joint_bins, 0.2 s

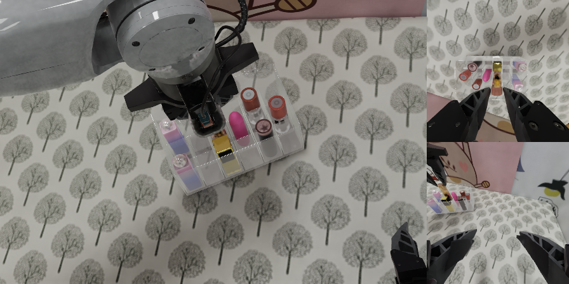R joints -117 -78 123 -135 -2 50 48, 363 -304 132, 79 20 -58, 27 -96 2, 79. L joints -16 -91 34 -65 -17 -4 -66, 501 -28 127, 15 8 -98, -45 89 0, 23. Camera 170 -217 713, 42 26 -87, 14 -97 -21

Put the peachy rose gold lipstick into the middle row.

128 128 128 128 128 128 128 255 134 126 131 130 130 130 133 0
